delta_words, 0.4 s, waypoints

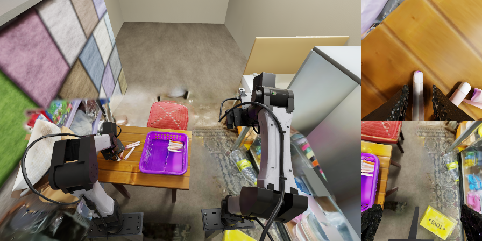R 236 503 413, -2 90 43, 100 1 4, 94. L -348 798 445, -24 92 30, 76 -1 65, 30. Camera 810, 1 76 64, 100 -1 0

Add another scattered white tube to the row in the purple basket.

R right 0 L close 27
